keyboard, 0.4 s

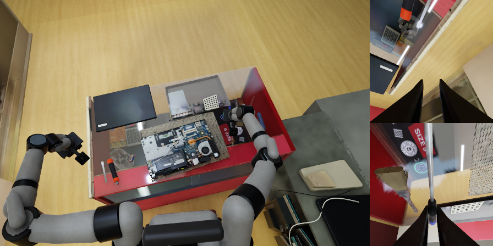R 230 1100 618, 1 90 43, -100 0 3, 12. L -516 949 367, -14 99 11, -64 -1 -77, 23. Camera 1162, -2 88 47, 100 2 0

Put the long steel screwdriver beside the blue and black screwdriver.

R> a11 r4 s4 x10
